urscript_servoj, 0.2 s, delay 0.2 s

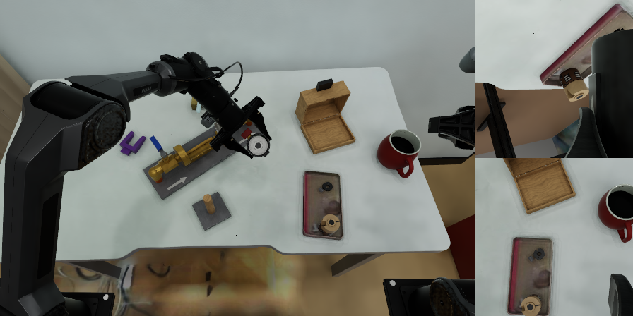R joints -5 51 -44 -1 55 0, 229 -313 357, 53 -1 -85, -8 -100 -4, 12. L joints -25 136 -99 -48 65 -30, 337 -34 162, -31 -61 -73, 56 -74 37, 50. Camera -10 0 728, 48 2 -87, -3 -100 -3
servoj([-0.0791, 0.8835, -0.7682, -0.0111, 0.9527, 0.0016]) # right
rq_move(225) # right
servoj([-0.4401, 2.3770, -1.7261, -0.8394, 1.1259, -0.5311]) # left
rq_move(128) # left

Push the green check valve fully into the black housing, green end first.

servoj([-0.0916, 0.8676, -0.7837, 0.0079, 0.9577, -0.0186]) # right
rq_move(226) # right
servoj([-0.4142, 2.2520, -1.6888, -0.5586, 1.0384, -0.0418]) # left
rq_move(232) # left
